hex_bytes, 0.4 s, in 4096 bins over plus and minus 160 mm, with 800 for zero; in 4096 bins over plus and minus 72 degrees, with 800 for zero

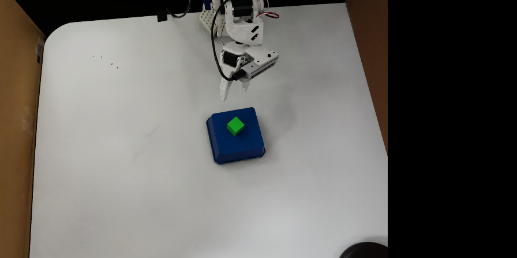R 81 621 310, 6 82 -57, 75 34 57, 49. Camera 749, -1 94 35, 100 1 0

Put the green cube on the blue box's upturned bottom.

done
